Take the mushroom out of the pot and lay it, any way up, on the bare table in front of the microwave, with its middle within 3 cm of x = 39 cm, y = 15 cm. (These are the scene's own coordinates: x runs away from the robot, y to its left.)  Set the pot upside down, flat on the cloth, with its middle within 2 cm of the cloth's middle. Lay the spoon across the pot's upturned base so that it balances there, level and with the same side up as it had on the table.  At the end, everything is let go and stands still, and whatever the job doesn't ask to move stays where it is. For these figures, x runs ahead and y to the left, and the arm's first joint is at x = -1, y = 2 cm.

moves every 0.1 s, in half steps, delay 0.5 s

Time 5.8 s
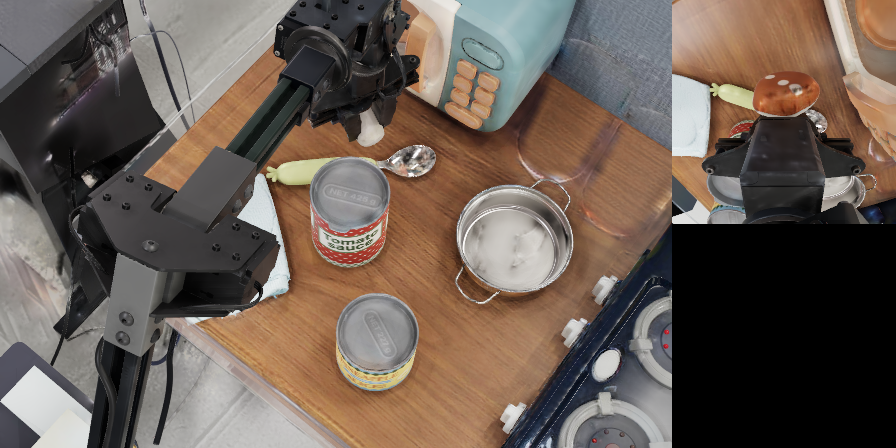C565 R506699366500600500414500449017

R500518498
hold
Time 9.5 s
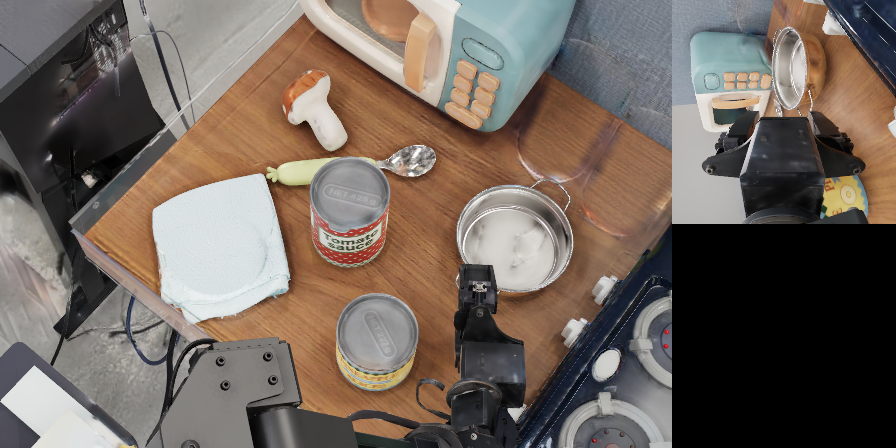C565 R531699325513537592503407537048

R501500496
hold
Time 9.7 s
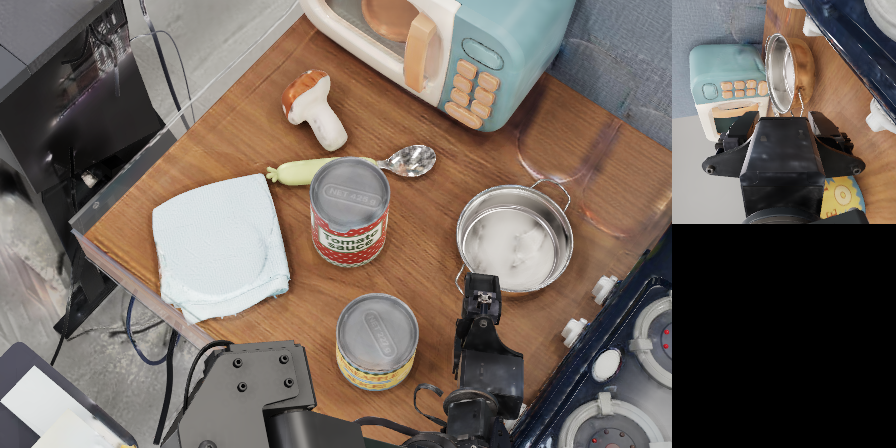C565 R531700325514537592505407536048

hold
hold
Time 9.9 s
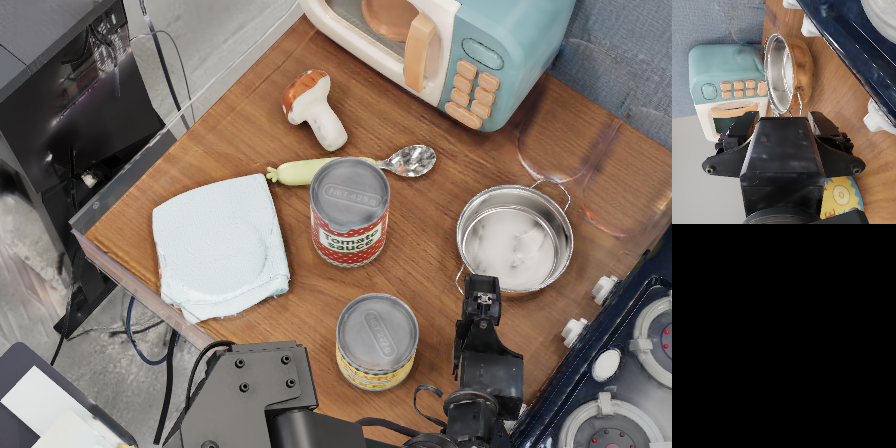C565 R531700325514537592505407536048

hold
hold
R502508516
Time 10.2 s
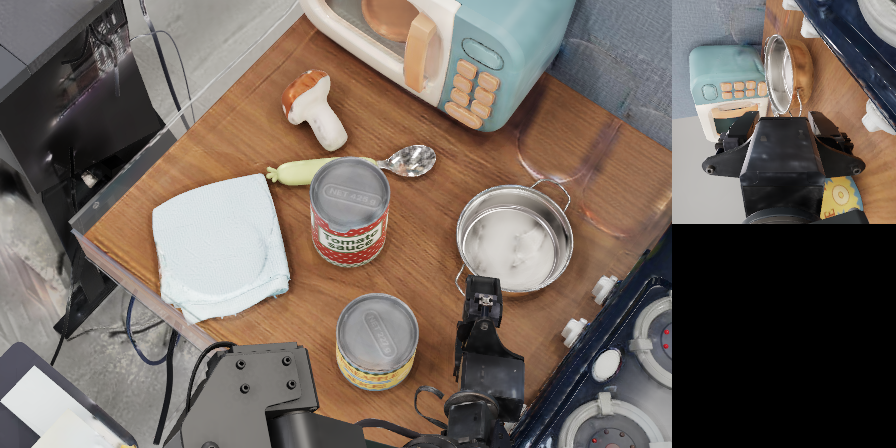C565 R531700324515537592505407536048

R505516532500500498500
R505516540
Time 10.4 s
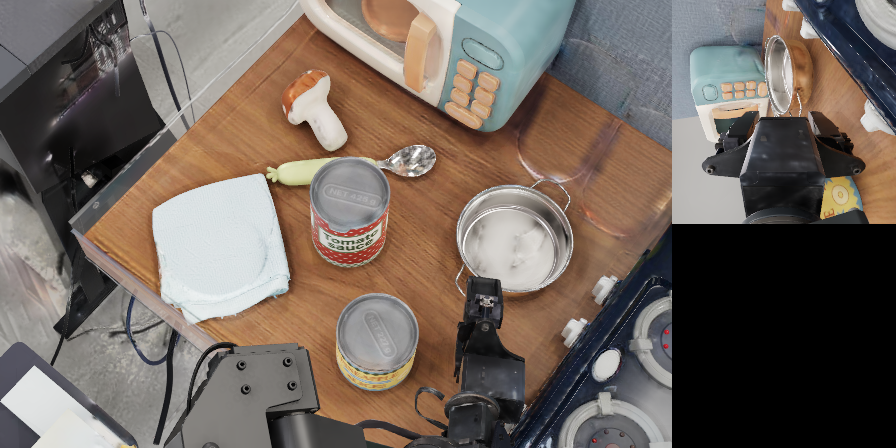C565 R531700324515536592505407536048

R504508544
R503502530496498499460
R501500514496498501460
R502500508498500500465
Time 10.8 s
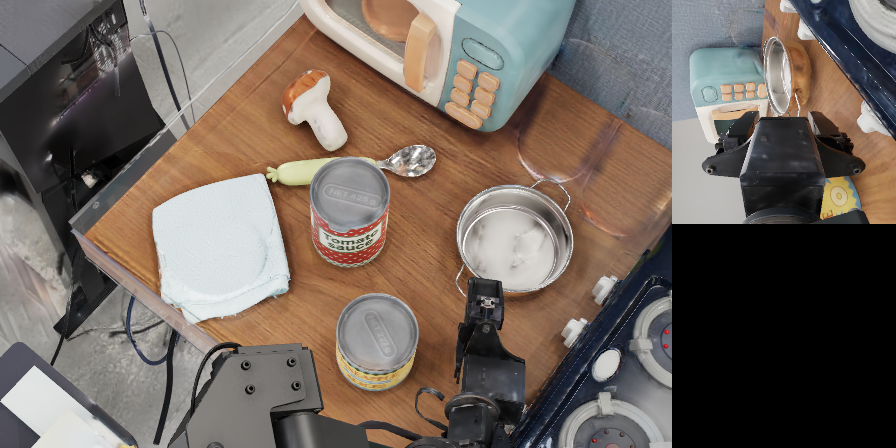C565 R532702325517536592507407535048

R503500505500500498484
R503498505
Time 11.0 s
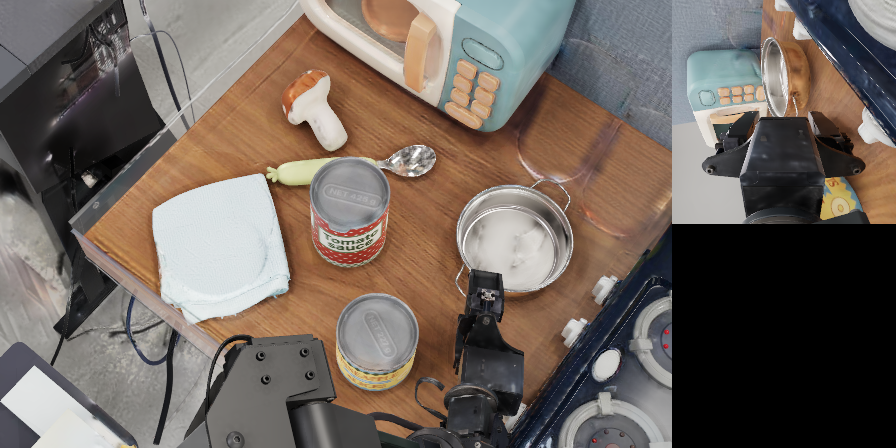C565 R532703328516535592507406535048

R501498506
R503498505
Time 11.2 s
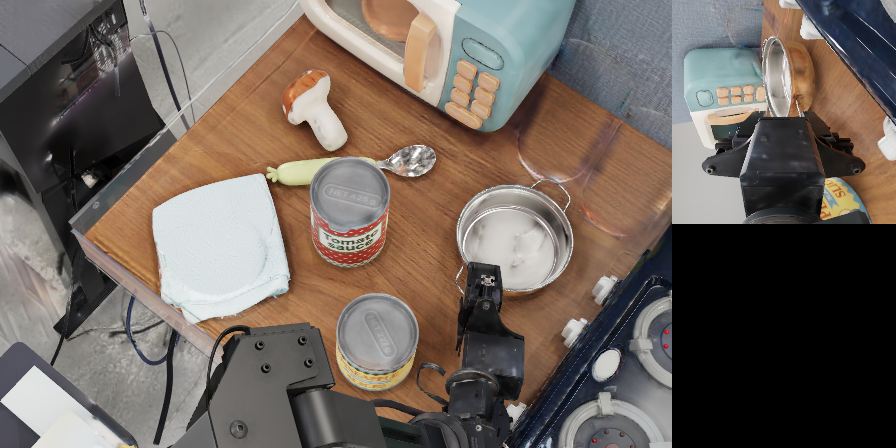C565 R532703329516536592506407536025

hold
hold
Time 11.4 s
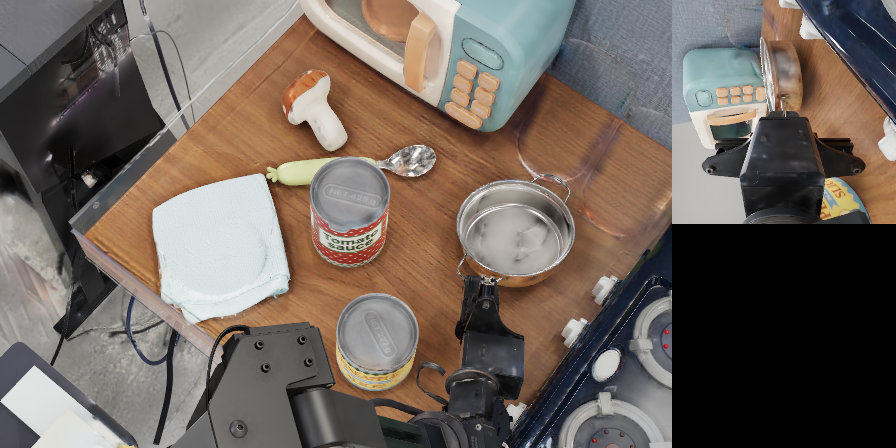C565 R532703329516536592506407536003

hold
hold
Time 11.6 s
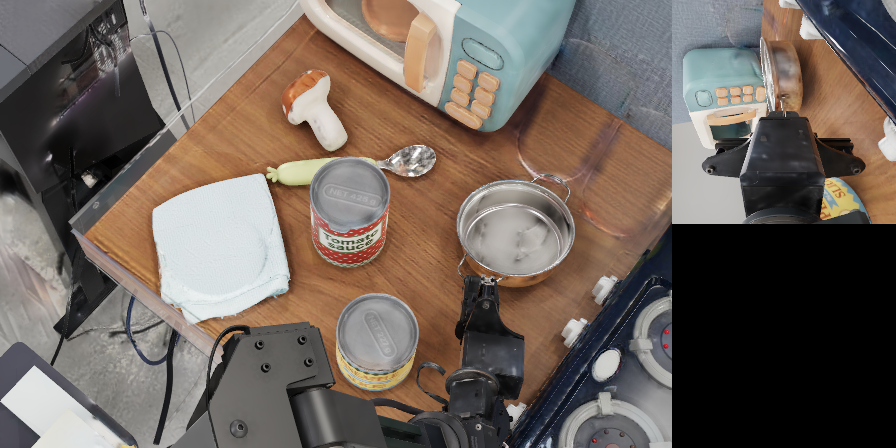C565 R532703330515536592506407536003

R499474496499500502498
R496448493499502504498
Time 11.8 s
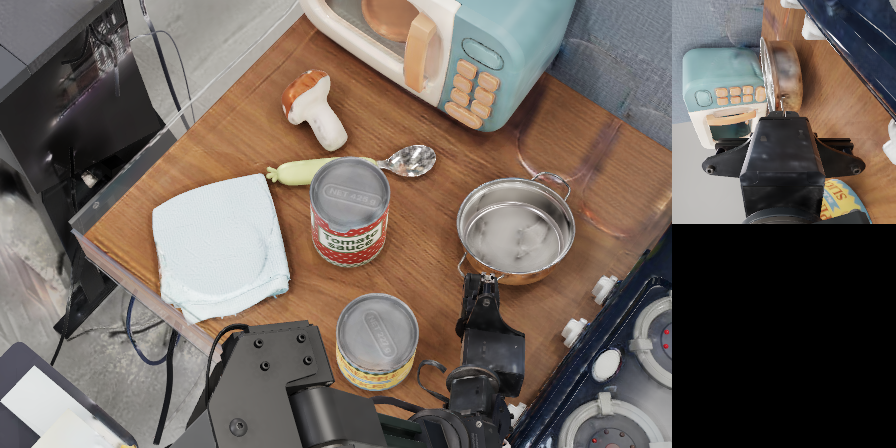C565 R532703330515537592505407536003

R483420479502506526498
R472394470509510545498
R462388462509514562498
R459386456510518576498
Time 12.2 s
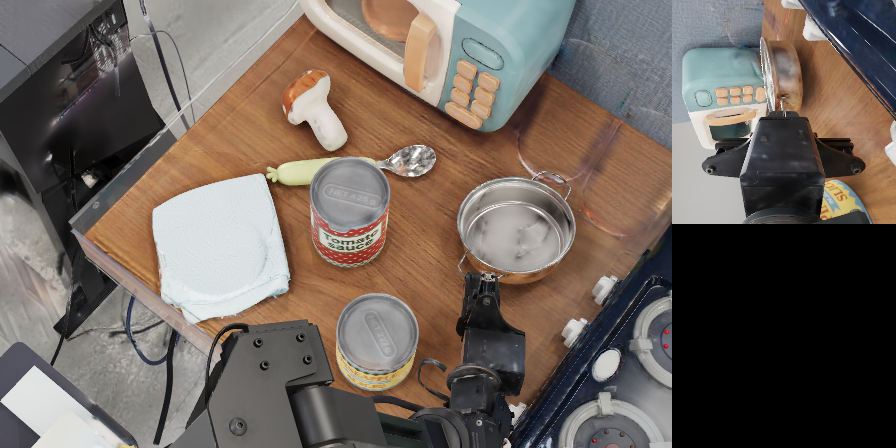C565 R532703330515537592509407536003

R457396457506520585498
R457404457503522590498
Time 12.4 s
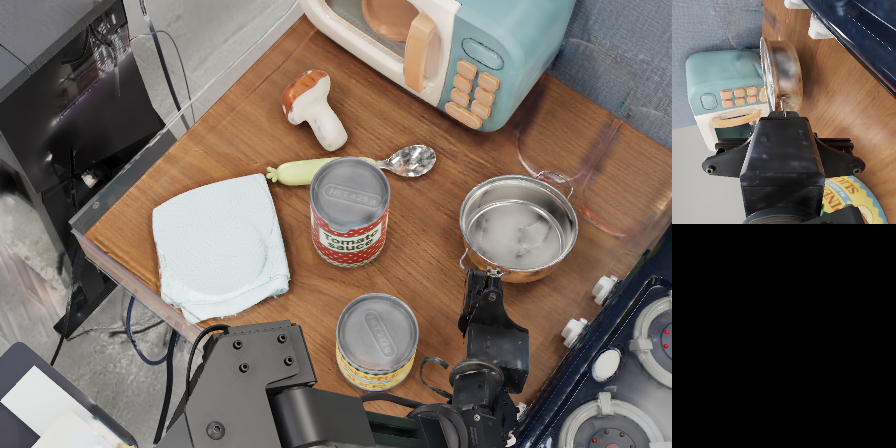C565 R531696330513539591518409536003

R455422459500522593498
R454438464496520594498
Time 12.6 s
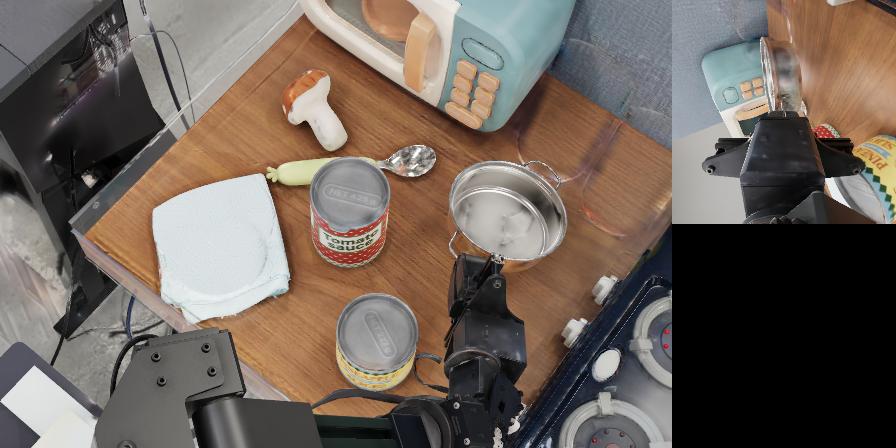C565 R527686328507539592542415533003

R453458468492520596498
R452472470489518599498
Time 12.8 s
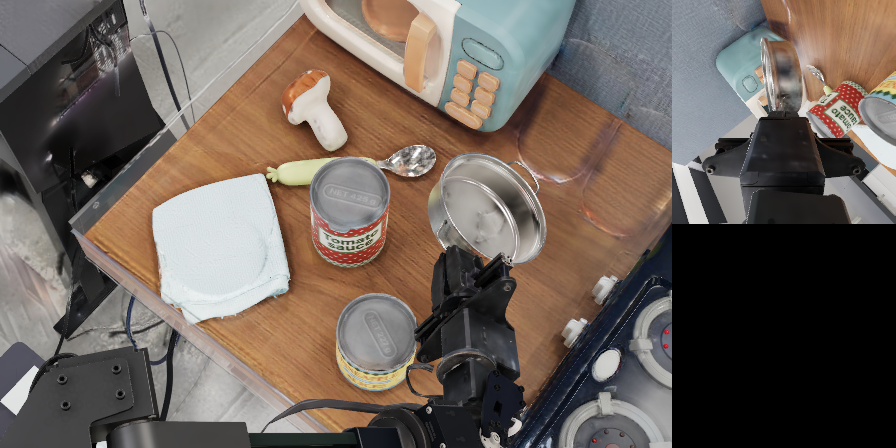C565 R524678325502538592563428528003

R446492482488516604498
R441506494488516604498
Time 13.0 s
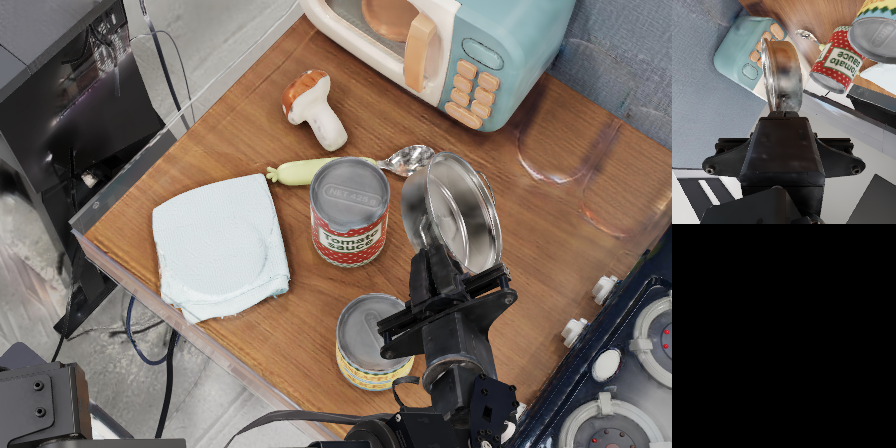C565 R519669321495537593587456522003

R438536515486516604498
R438558531483514601498
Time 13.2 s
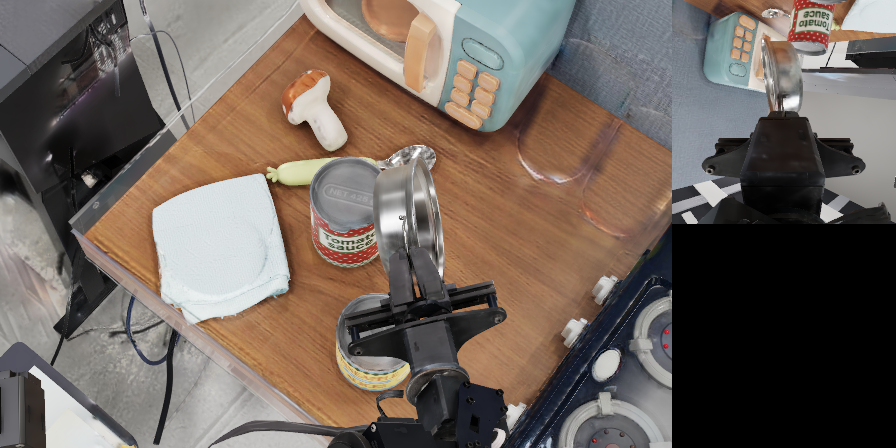C565 R514664319488536593598492516003

R441578547484510588498
R443594555483506574498
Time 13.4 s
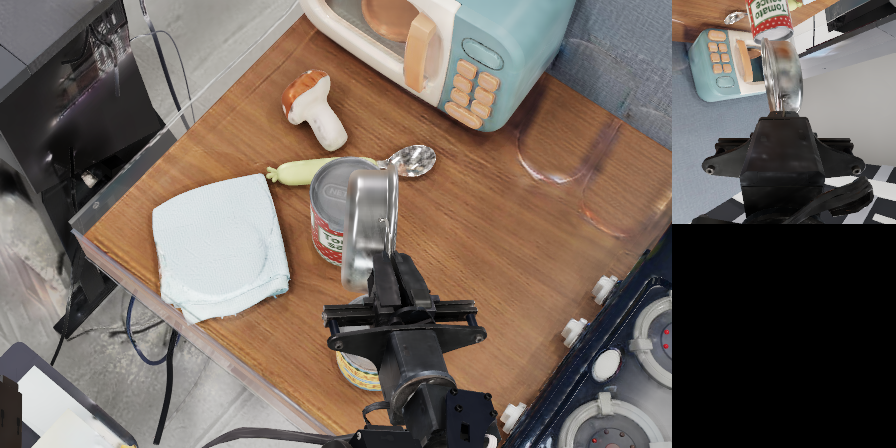C565 R509661316480533592592538507003

R444600559482500562498
R444598559484496553498
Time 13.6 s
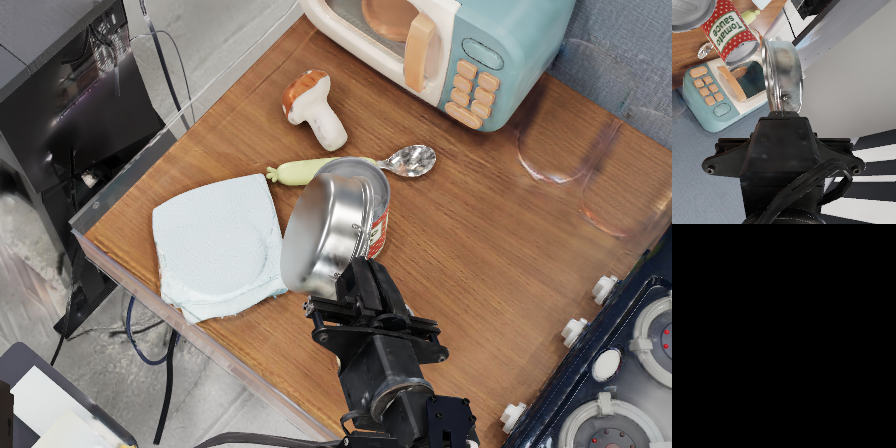C565 R504664316475529592572569498003

R457586545487496538498
R468576530490496525498
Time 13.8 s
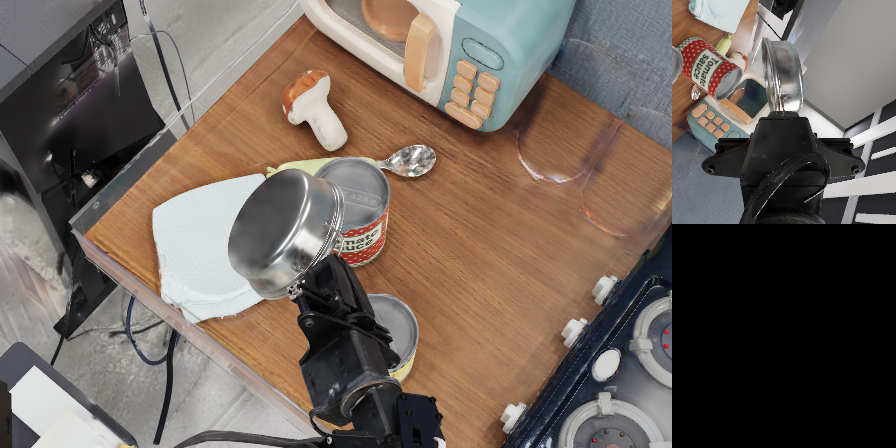C565 R501668320472526592555583493003

R481554515497496513498
R491540506501496506498
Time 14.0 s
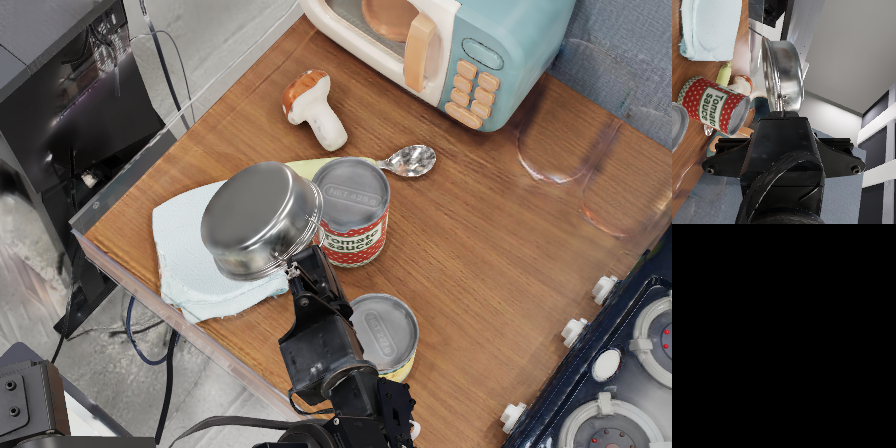C565 R496680327469523592530595486003

R494520501
R498506500
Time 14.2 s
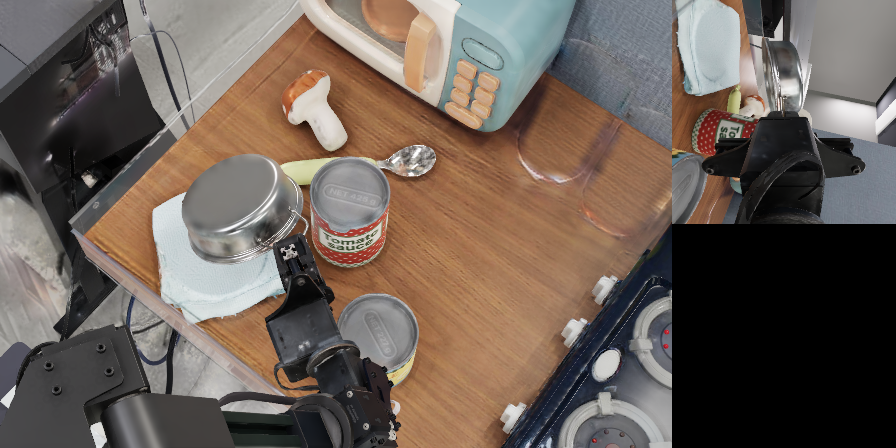C565 R494686331466522592518597483003

hold
hold
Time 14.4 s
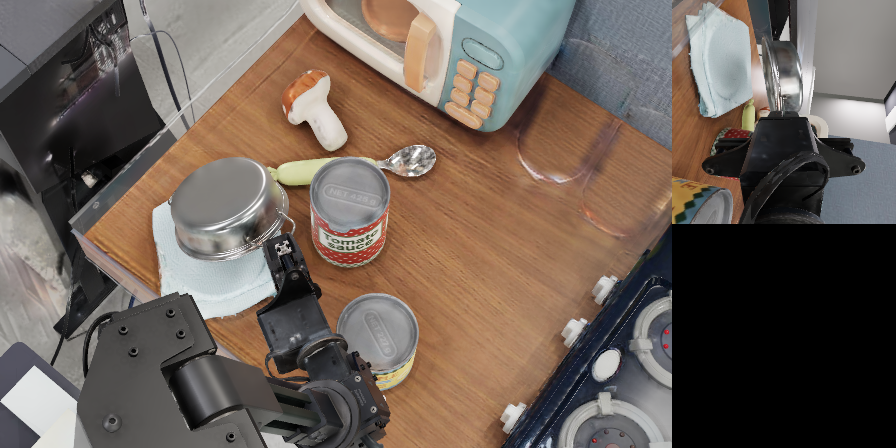C565 R491693334464522591511598481003

R495500495502500501498
R491502490503500503498
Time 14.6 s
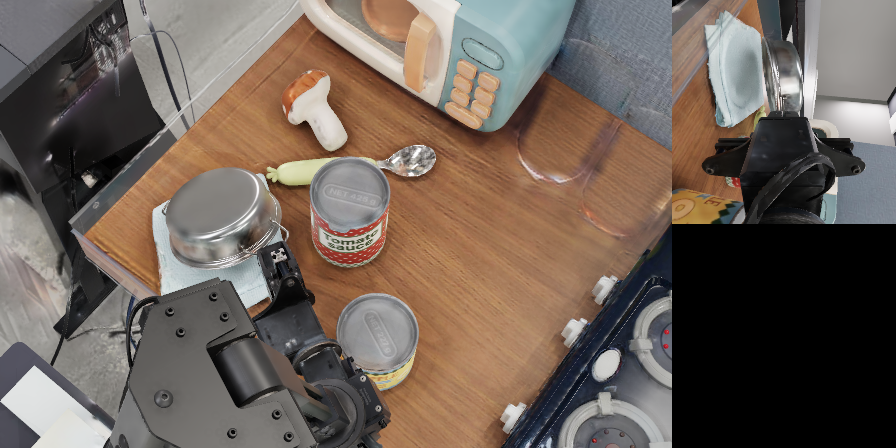C565 R490697334463522590509597480003

R489504488496500501514
R489506490489500498509
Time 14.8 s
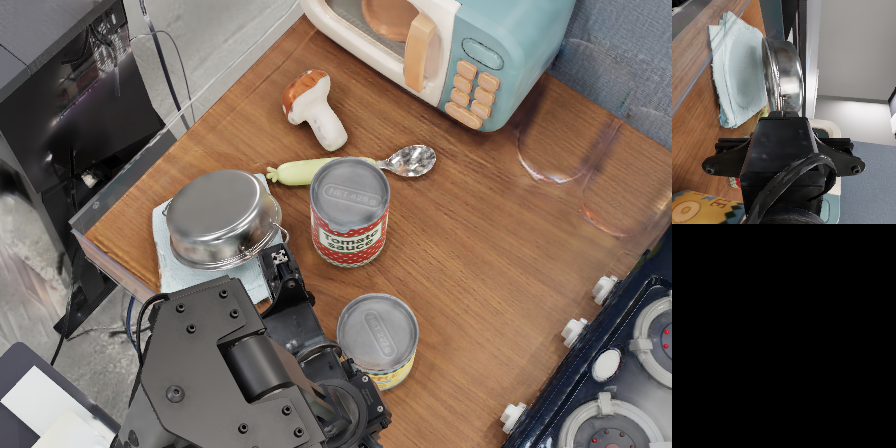C565 R490697334463522590509597480003

R490508492485498495518
R490510494480498494512
R493506498482498494520
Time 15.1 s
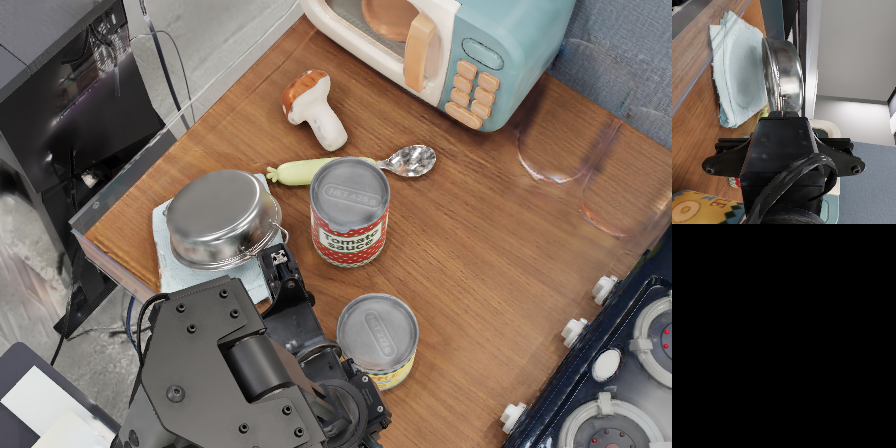C565 R490698334463522590510598481003

R491508498484496492514
R491508498484498494517
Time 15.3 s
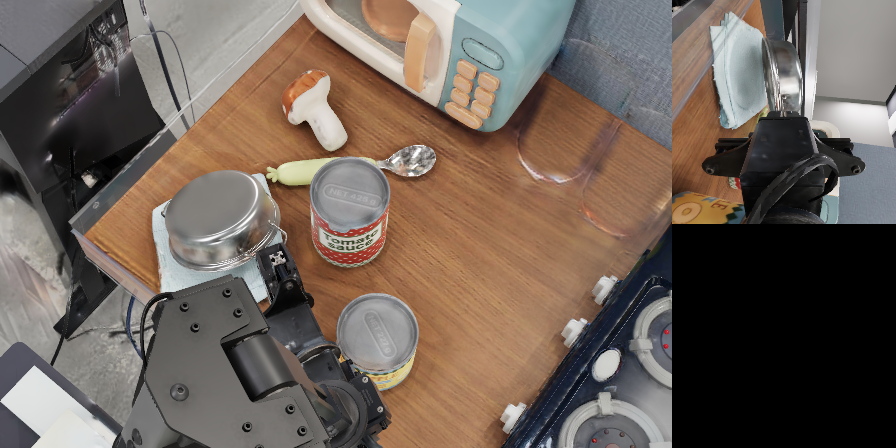C565 R489699334463523590510597479012

R491506498486498495511
R496502501490498494511
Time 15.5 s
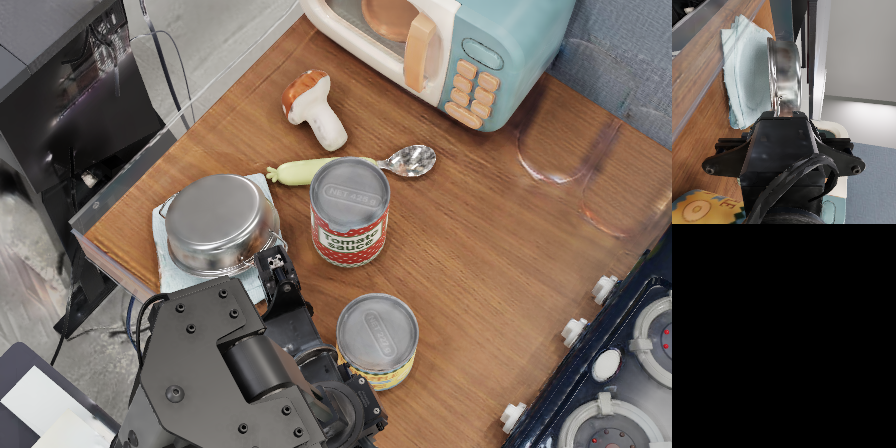C565 R490700334464530588512595472022

R501500504494498493507
hold
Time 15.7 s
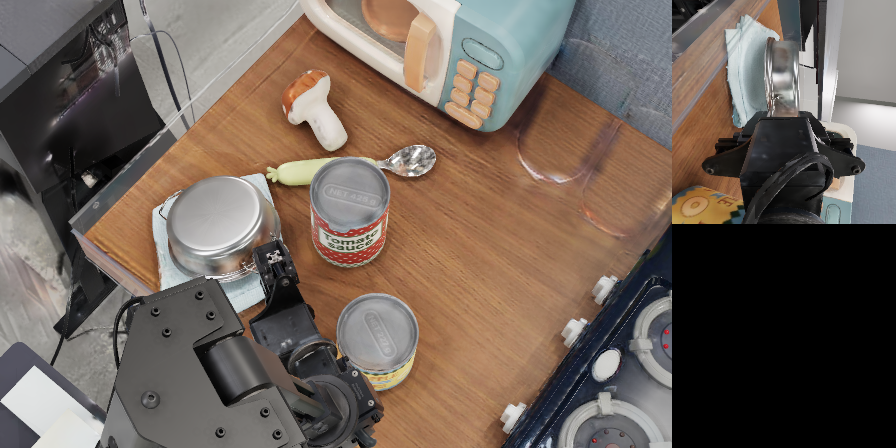C565 R490701334465536586515593467034

hold
hold
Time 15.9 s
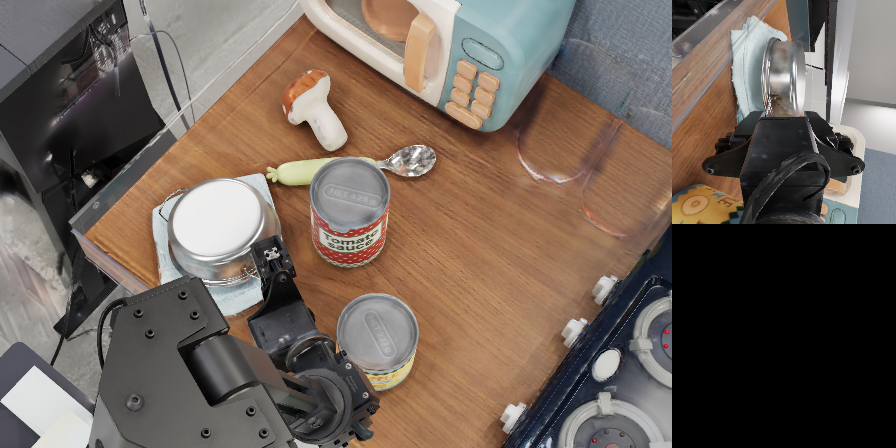C565 R489702334465540585516591463044

hold
hold
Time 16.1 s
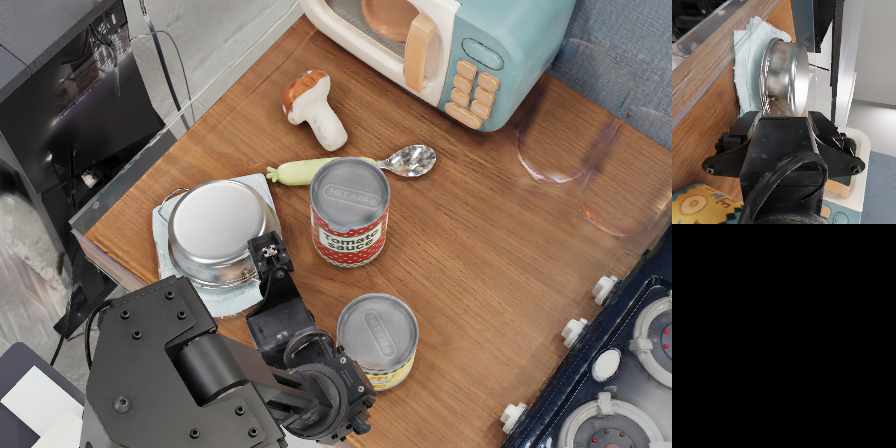C565 R489702334466543584518590461049

hold
hold
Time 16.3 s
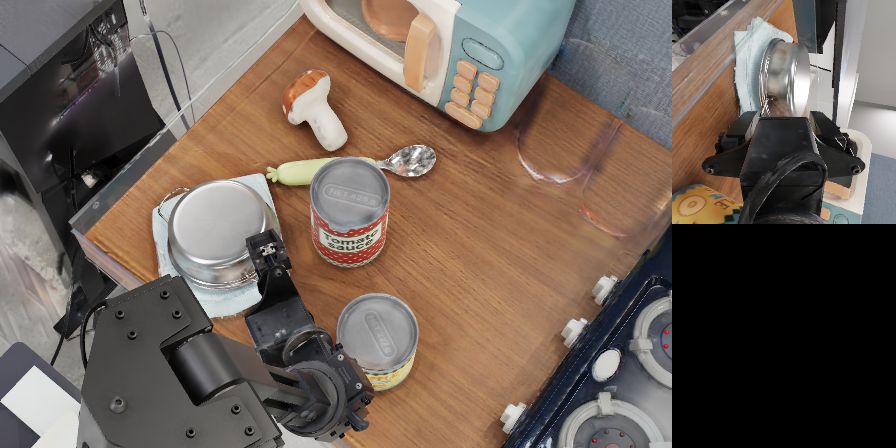C565 R489702334466543583518590461050

hold
R507500478
